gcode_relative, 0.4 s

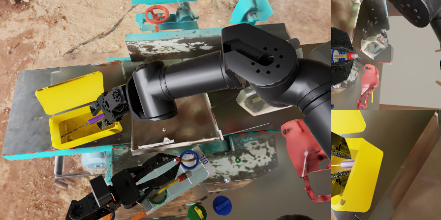R 605 58 24, 36 45 -82, -91 -2 -41, 24. L 328 -80 127, 3 -100 -6, -100 -3 0, 15. Camera 173 34 757, 42 -23 -88, -48 -88 0

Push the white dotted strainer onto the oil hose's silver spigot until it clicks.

T1 G91 G1 X-2.2 Y-3.3 Z4.5 A0.0 B0.0 C0.0 S32.2
T2 G91 G1 X0.0 Y0.0 Z0.0 A0.0 B0.0 C0.0 S0.0
